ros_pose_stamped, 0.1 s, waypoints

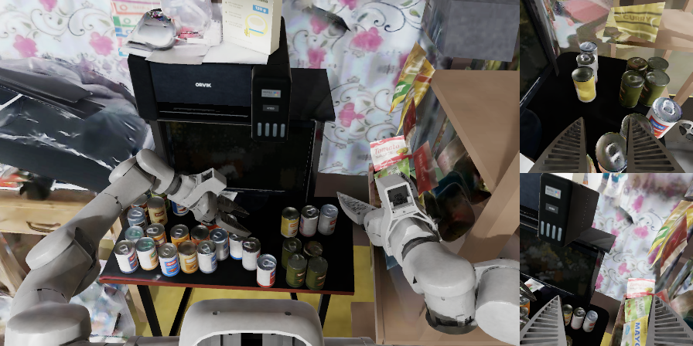R 434 -237 436, 93 5 -36, 16 -94 29, 119. L 614 25 111, 8 -72 -69, -99 -11 0, 61. Camera -180 -1 1040, 73 -1 -68, 0 -100 2
right_pose: {position: {x: 0.4336, y: -0.2372, z: 0.4359}, orientation: {x: 0.810, y: 0.152, z: 0.561, w: 0.075}}
right_gripper: {position: 0.1189}
left_pose: {position: {x: 0.6142, y: 0.0245, z: 0.1111}, orientation: {x: 0.684, y: -0.612, z: 0.294, w: 0.265}}
left_gripper: {position: 0.0607}

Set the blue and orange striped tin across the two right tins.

left_pose: {position: {x: 0.6082, y: 0.0365, z: 0.1091}, orientation: {x: 0.675, y: -0.626, z: 0.288, w: 0.264}}
